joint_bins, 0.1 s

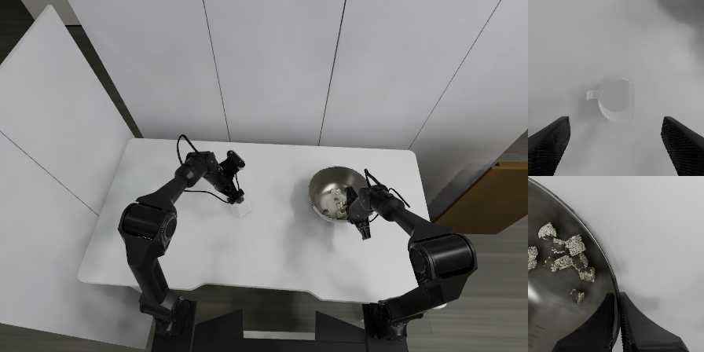R joints 15 90 -47 -1 41 90, 284 -234 106, 17 4 -99, -96 -24 -17, 4. L joints -16 105 -72 -16 50 43, 365 154 140, 13 -24 -96, -76 -64 6, 85. Camera -143 16 1044, 53 3 -85, 2 -100 -3

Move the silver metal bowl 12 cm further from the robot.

126 134 124 129 126 126 0 128 128 128 128 128 128 219
